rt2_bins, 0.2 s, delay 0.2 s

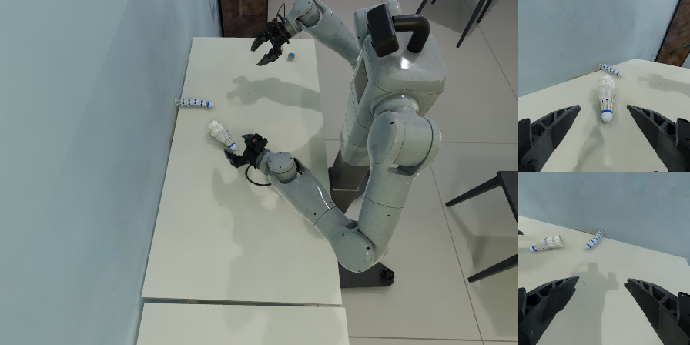R 361 -408 132, 75 30 -59, 38 -93 2, 79. L 418 -17 67, 67 -64 -38, -68 -73 2, 79. Camera 300 618 982, 3 -49 -87, -100 -5 0

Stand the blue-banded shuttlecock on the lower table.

0 128 128 128 128 128 128 0 126 129 124 130 128 129 0
